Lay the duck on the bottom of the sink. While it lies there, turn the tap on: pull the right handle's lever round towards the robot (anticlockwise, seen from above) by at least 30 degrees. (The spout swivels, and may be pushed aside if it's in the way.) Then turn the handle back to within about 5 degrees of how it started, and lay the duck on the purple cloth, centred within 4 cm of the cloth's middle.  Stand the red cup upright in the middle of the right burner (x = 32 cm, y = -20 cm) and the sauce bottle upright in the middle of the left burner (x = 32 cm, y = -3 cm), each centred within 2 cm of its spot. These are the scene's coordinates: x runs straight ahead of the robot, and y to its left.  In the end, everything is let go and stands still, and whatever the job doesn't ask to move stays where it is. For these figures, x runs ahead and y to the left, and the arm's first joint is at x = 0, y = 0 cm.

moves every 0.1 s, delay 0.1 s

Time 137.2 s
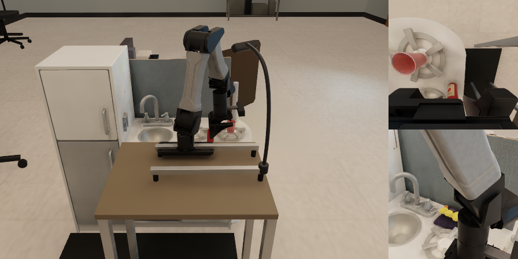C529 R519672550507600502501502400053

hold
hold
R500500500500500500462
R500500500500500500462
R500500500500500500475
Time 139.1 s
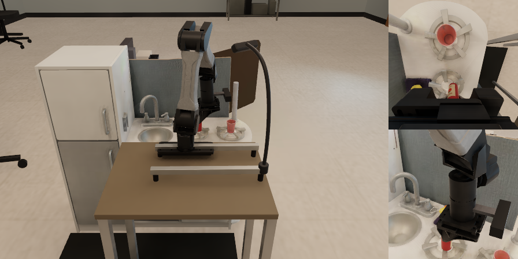C529 R504664568507600504507504400027

R489495512497507500490
R496494505498506500490
R500495502498505500490
R502495500498504500490
R502495501499503500490
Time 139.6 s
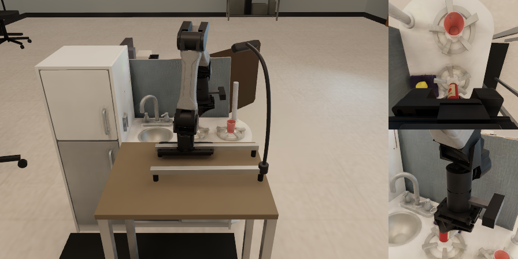C529 R501664571507600503503502400027

R502495501
R502495501
R502495502
R502496501
R502498501
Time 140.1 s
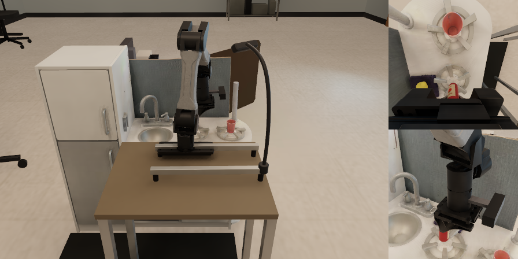C529 R501663571507600502502502400027

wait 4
R500500501
R501502501
R501505501
R502508501
R501513501
R501517501
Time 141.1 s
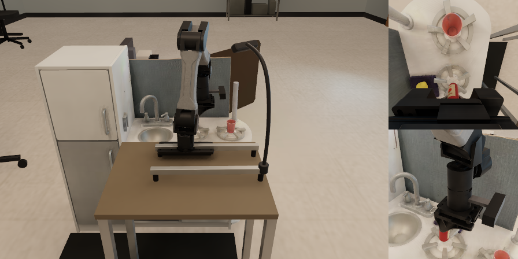C529 R501663571507600501501501400027

R502518502
R501518501
R501516500
R501515498
R500513497
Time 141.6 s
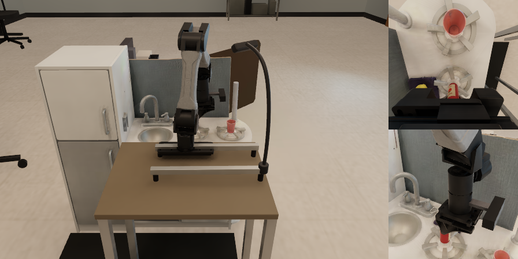C529 R501666572507600502501502400027

R500511496
R500510496
R500510495
R500510495
R500508495
